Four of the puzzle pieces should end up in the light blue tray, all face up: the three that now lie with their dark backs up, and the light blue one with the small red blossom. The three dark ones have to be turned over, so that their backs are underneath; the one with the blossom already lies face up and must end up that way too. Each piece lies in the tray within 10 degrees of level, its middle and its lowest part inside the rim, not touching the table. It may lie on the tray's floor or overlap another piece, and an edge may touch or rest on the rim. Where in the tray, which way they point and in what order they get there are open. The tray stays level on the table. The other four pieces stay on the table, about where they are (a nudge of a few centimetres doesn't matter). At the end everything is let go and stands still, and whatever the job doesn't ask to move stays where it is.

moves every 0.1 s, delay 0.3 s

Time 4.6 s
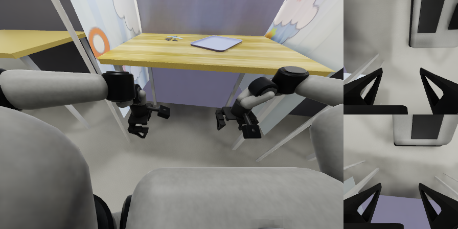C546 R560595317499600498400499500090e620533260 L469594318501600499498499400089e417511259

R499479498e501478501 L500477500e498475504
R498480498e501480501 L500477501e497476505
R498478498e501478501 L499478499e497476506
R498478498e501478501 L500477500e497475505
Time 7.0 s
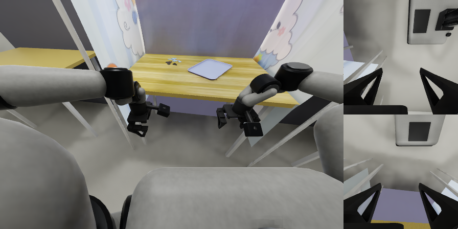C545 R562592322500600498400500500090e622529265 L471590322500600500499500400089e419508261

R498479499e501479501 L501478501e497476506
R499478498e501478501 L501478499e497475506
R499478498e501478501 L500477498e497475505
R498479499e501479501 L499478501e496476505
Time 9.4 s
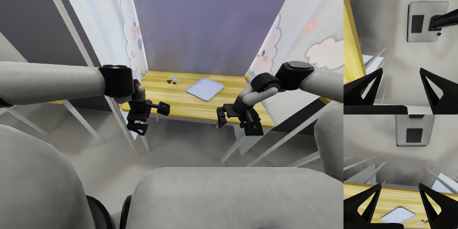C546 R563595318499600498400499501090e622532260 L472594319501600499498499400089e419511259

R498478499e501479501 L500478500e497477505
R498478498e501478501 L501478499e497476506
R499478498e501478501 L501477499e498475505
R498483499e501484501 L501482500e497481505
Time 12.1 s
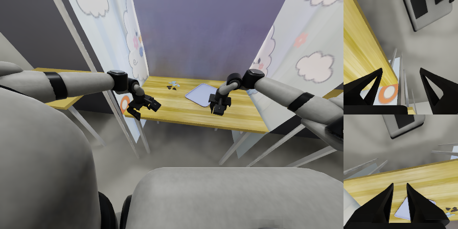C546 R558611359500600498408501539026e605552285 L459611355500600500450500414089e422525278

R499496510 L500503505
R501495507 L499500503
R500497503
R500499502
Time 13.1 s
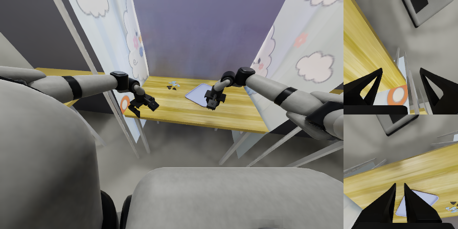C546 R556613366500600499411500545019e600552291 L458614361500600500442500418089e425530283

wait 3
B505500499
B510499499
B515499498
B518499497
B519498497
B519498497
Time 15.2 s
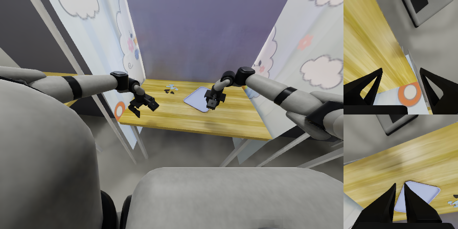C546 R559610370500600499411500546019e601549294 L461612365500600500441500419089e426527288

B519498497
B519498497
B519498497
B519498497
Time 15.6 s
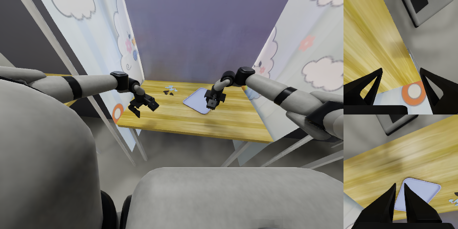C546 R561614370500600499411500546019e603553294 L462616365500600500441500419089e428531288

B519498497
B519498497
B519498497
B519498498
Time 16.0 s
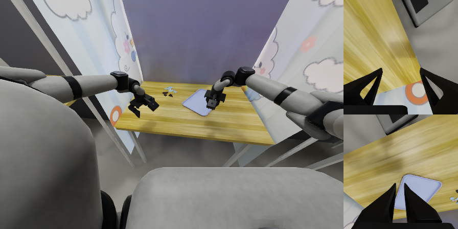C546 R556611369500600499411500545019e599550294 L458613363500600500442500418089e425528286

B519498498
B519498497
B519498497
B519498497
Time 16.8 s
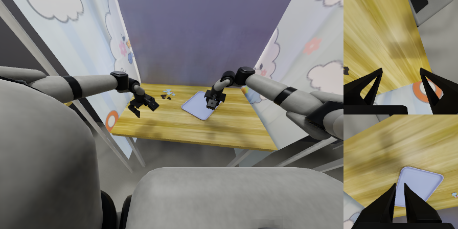C546 R557611371500600499410500544019e601550296 L458613364500600500443500418089e426528286

B519498497
B519498497
B519498497
B519498497
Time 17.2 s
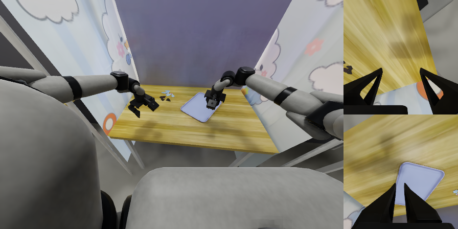C545 R556609369500600499411500545019e600548294 L458611363500600500442500418089e425526286

B519498497
B518498497
B518498497
B518498497
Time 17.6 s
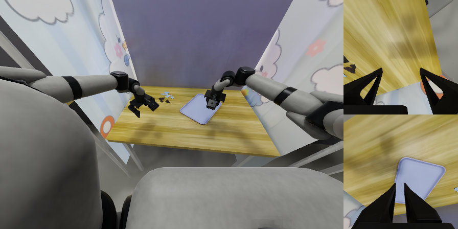C546 R558612370500600499411500545019e601551294 L460614364500600500442500419089e426529287

B519498497
B519498497
B519498497
B519498497
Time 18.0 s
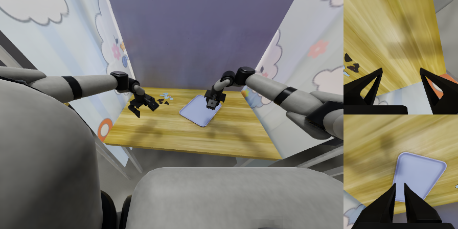C546 R562610366500600499411500546019e604549290 L463612362500600500441500419089e429527285

B519498497
B519498497
B519498497
B519498497
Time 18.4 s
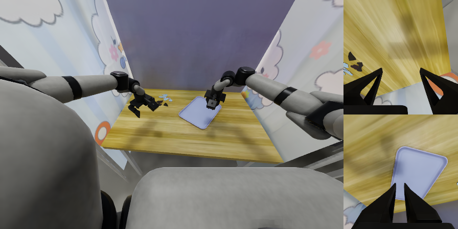C546 R557610367500600499411500545019e600549291 L458612362500600500442500419089e425528284

B519498497
B519498497
B519498497
B519498497
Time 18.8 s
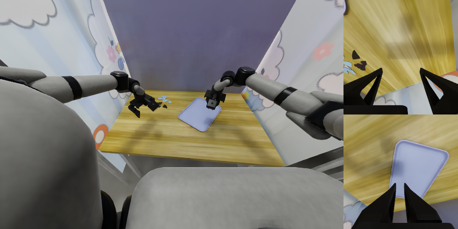C545 R560609371500600499411500546019e601548294 L461611366500600500441500419089e426526289

B519498497
B519498497
B519498497
B519498497
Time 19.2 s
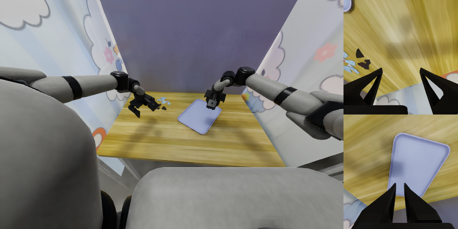C545 R559608372500600499410500544019e602547297 L460610365500600500443500418089e427525287

B519498497
B519498497
B519498497
B519498497
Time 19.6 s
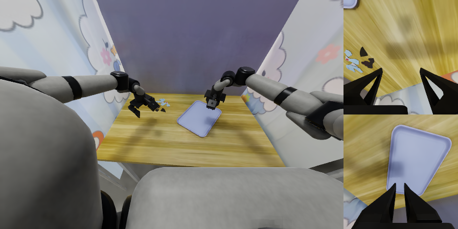C546 R557612370500600499411500545019e600551294 L459614364500600500442500418089e425529286

B519498497
B519498497
B519498497
B519498498
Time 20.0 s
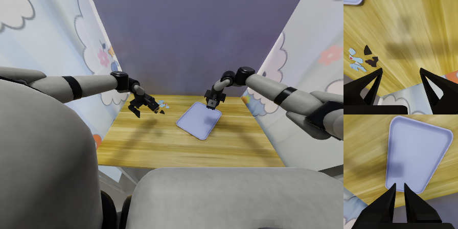C546 R558608369500600499411500545019e600547293 L459610363500600500442500419089e425526286

B519498497
B519498497
B519498497
B519498497
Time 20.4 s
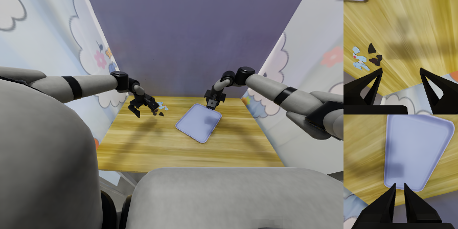C546 R557612368500600499411500546019e600551292 L459614364500600500441500419089e425530286

B519498497
B519498497
B519498497
B519498497
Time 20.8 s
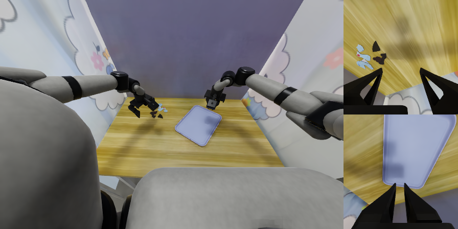C546 R558611370500600499411500545019e601550294 L460613364500600500442500419089e426528287

B519498497
B519498497
B519498497
B519498497
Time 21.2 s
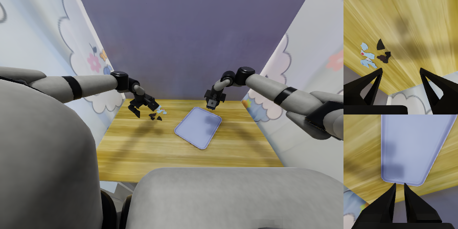C546 R556610370500600499411500545019e599549294 L458612364500600500442500418089e424527287

B519498497
B519498497
B519498497
B519498497
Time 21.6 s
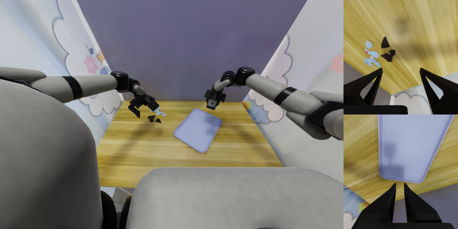C546 R556612369500600499411500545019e599551293 L458614364500600500442500419089e424530286

B519498497
B519498497
B519498497
B519498497
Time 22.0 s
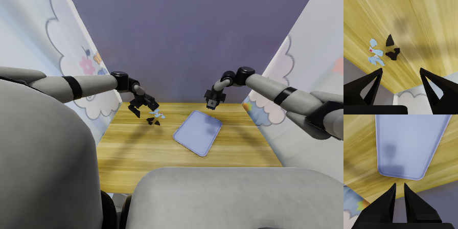C546 R556611370500600499411500545019e599550294 L458613364500600500442500418089e424528286

B519498497
B519498497
B519498497
B519498497
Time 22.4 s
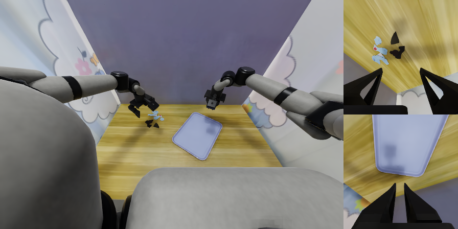C546 R556613369500600499411500545019e599552294 L457615364500600500442500418089e424531286

B519498497
B519498497
B519498498
B519498497
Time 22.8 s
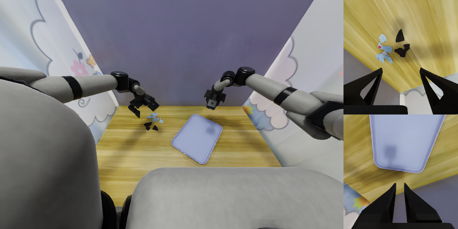C546 R557614373500600499411500545019e599553297 L458616368500600500442500419089e424531290

B519498497
B514498498
B509498499
B505499500
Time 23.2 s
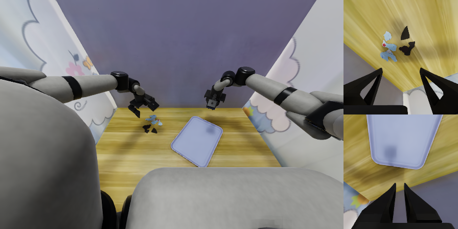C546 R555612371500600499411500545019e598551295 L457614366500600500442500419089e423529288

hold
hold
hold
hold
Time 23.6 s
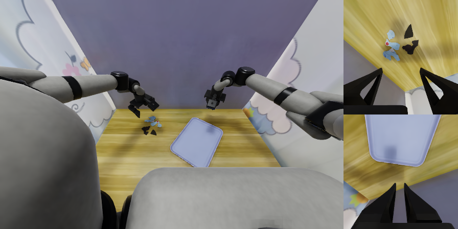C546 R556611368500600499411500545019e599550292 L458613362500600500442500419089e424529285

L500502499500496500500
L500504498500492500500
L501510493499483500486
L505515489499476499486
L505520487500470499479
L504521487500467499486
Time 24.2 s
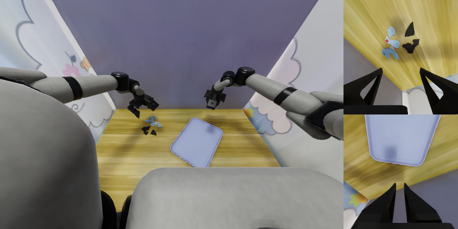C546 R556611368500600499411500545019e599550292 L457615362499600500453500412082e424529285

L505522486499467499480
L505522486499466499487
L508520487499471499483
L507518490500476499490
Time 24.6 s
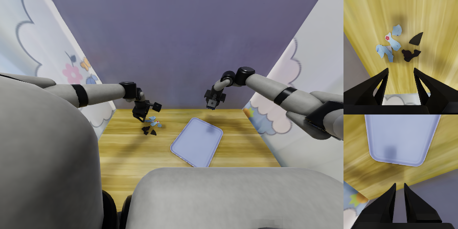C546 R556611368500600499411500545019e599550292 L456624358499600500500500400053e424533285

L506516494500486499500
L505515495499495499500
L503508498
hold
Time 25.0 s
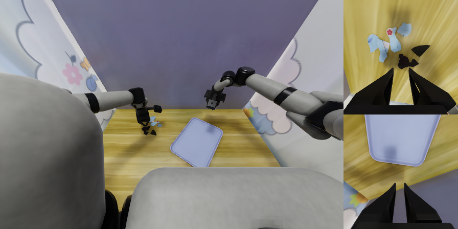C546 R556611368500600499411500545019e599550292 L458632354499600500533500406036e425540287

L499498501
hold
hold
hold
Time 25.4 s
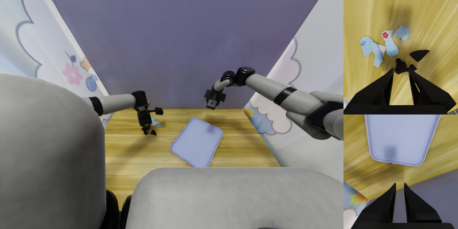C546 R556611368500600499411500545019e599550292 L459634353500600499533499406036e425542288

hold
L500501500
L500503500
L500505499
L500506499
L500506499
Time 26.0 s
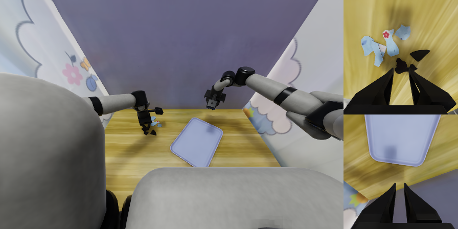C546 R556611368500600499411500545019e599550292 L459634354500600500534500406036e425543288

L500505500
L500504500
L500504500
L501504501
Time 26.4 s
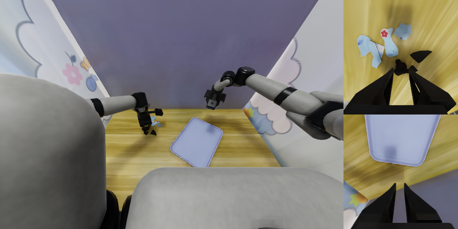C546 R556611368500600499411500545019e599550292 L459636353500600499535499406036e426544288

L501505501
L501504501
L501504501
L501503502
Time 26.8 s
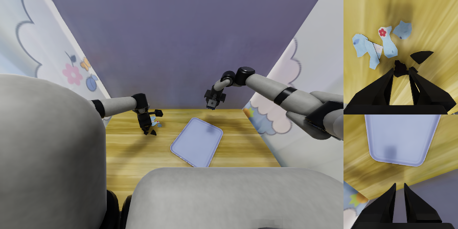C546 R556611368500600499411500545019e599550292 L459638353500600499536499407036e426545288

L501503502
L501502501
L501503501
L501503501
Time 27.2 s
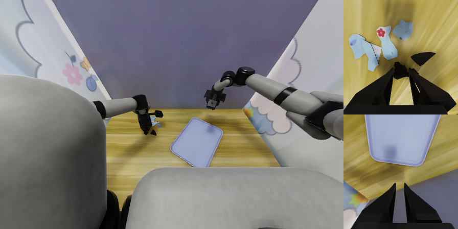C546 R556611368500600499411500545019e599550292 L459640353500600499536499407036e426546288

L500500500500500500500
L500500500
hold
hold
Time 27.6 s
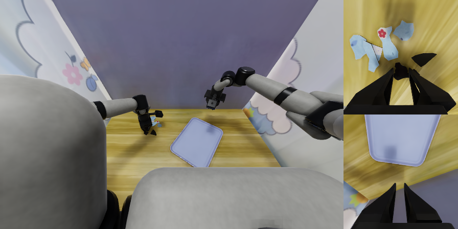C546 R556611368500600499411500545019e599550292 L459640353500600499536499407036e426546288

L501500500500500500495
L501500500500500500495
L501500499500501500490
L500500499500501500490
L499500500500500500490
L499499500500500500495
L499500499500500500495
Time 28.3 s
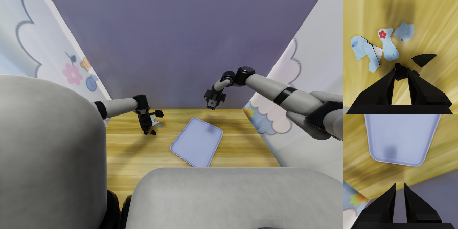C546 R556611368500600499411500545019e599550292 L459640353500600499536499407029e426546289

L499500499500500500495
L500500499500500500505
hold
hold
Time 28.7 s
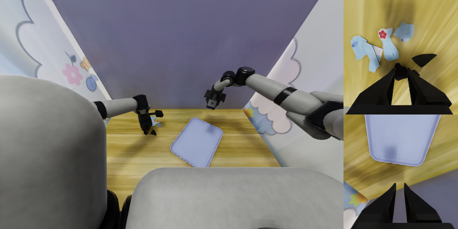C546 R556611368500600499411500545019e599550292 L459640353500600499536499407029e426546288

R499499499498503501500 L501496500
R497499498496506503500 L501492500
R492499497492513506500 L503484501501501499500
R489500496489519509500e496486504 L506477502501503499500
R485500494484526513500e497485504 L515475506504508497500
R483496495482531515500 L526478509506514495500
R482495496481534516500 L536481509508519493500
